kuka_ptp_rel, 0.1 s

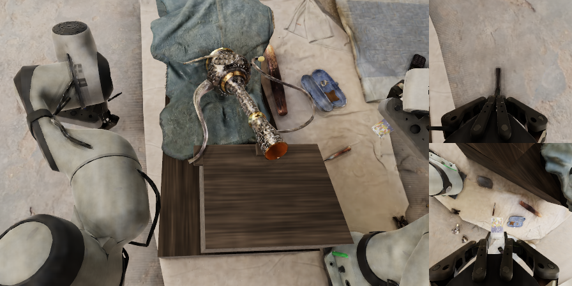R joints 45 -75 -19 -164 -36 98 -85, 271 -450 337, 29 -14 -95, 79 60 16, 35. L joints 75 -75 -102 -128 -78 97 -148, 379 245 20, -25 6 -97, 23 97 0, 0. Camera -1 -2 885, 37 -10 -92, -4 -100 9

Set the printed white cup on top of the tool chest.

R: PTP_REL {A1 1.30, A2 0.10, A3 1.73, A4 0.47, A5 0.58, A6 -0.97, A7 0.32}
R: GRIP(34.9)
